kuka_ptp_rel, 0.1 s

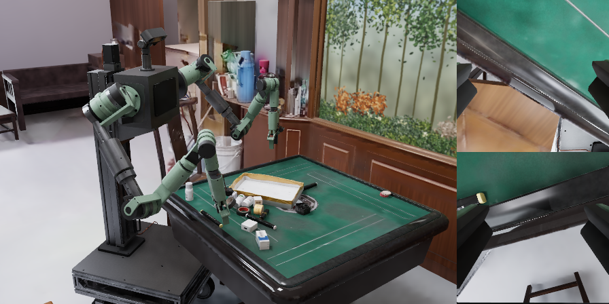R joints 128 -72 -77 -101 41 132 -13, 433 -346 95, 10 21 -97, 60 -79 -11, 63. L joints 49 82 -89 -108 -31 141 -37, 422 437 107, 3 -4 -100, 2 -100 4, 75. Camera 936 -1678 866, -32 88 -34, 94 34 0

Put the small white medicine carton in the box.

R: PTP_REL {A1 1.84, A2 -0.62, A3 -1.80, A4 3.82, A5 2.00, A6 -1.69, A7 -5.33}
R: GRIP(54.4)
L: PTP_REL {A1 -0.19, A2 0.11, A3 0.13, A4 0.21, A5 0.04, A6 -0.08, A7 -0.06}
